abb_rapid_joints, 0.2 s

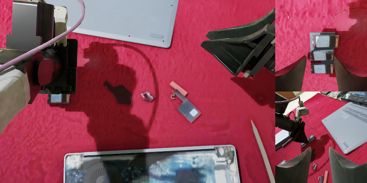R joints -6 126 58 86 -63 46, 465 -104 136, 52 84 14, 78 -40 -49, 32. L joints -5 114 76 -26 -4 -2, 433 192 18, 45 2 -89, -3 -100 -4, 50. Camera 158 12 702, 35 2 -94, 1 -100 -2
T_ROB_R: MoveAbsJ [-5.8,125.8,57.6,86.1,-63.1,45.7], vmax, fine, tool0;
T_ROB_R: g_MoveTo 31.9;
T_ROB_L: MoveAbsJ [-5.0,114.0,76.3,-26.1,-3.5,-1.9], vmax, fine, tool0;
T_ROB_L: g_MoveTo 50.0;

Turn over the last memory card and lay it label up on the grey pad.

T_ROB_L: MoveAbsJ [-3.3,109.1,76.2,-26.2,-2.3,-2.1], vmax, fine, tool0;
T_ROB_L: g_MoveTo 49.5;
